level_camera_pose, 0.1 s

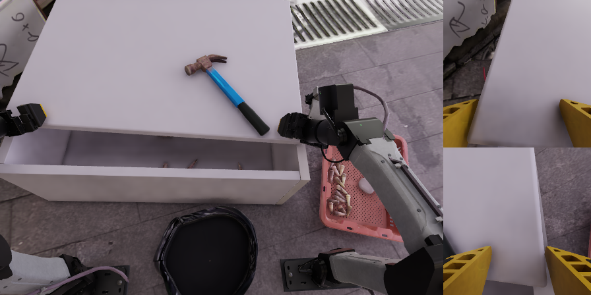R 243 621 354, -18 85 50, 96 27 -11, 62. L -486 623 381, 6 59 80, 97 -21 8, 94. Camera 926, 6 90 43, 100 -7 0
R561655338482585550596527489062 L378656345506559580597479508094

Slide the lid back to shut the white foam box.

R555654329470583547594535497062 L383655334512559580597476503094
